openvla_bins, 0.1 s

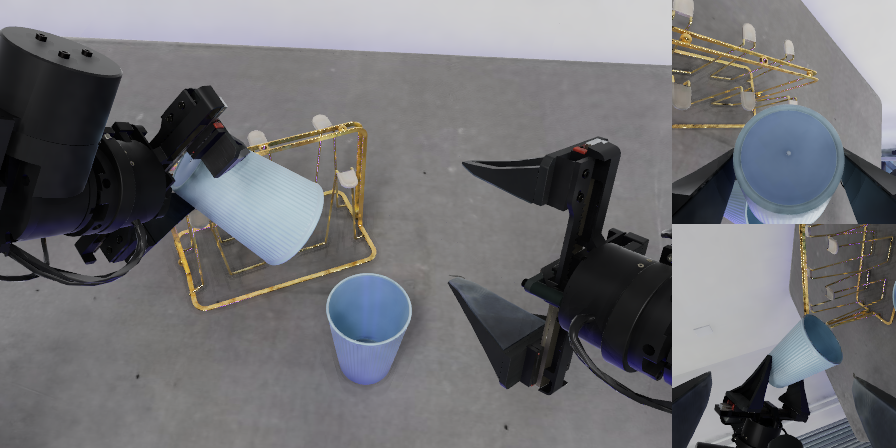R 91 5 430, -63 -37 68, -3 89 46, 87. L -99 -39 515, 44 -13 89, 68 -59 -43, 63. Camera 622, 0 -65 -76

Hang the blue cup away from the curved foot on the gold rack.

128 128 128 128 128 128 255 126 126 128 129 116 137 132
